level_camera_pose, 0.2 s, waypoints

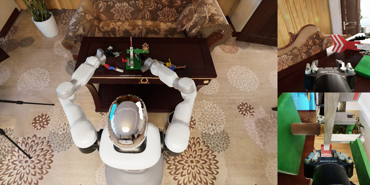R -51 968 975, -67 1 74, -1 -100 0, 34. L -161 996 1007, 63 23 74, 73 14 -67, 63. Camera 1054, 1 87 49, 100 -1 0
R487742494433501574499400500034 L460749502563523574573514433063

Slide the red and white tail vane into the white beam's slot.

R487742493432501574499400500000 L460749502563523574573514433065
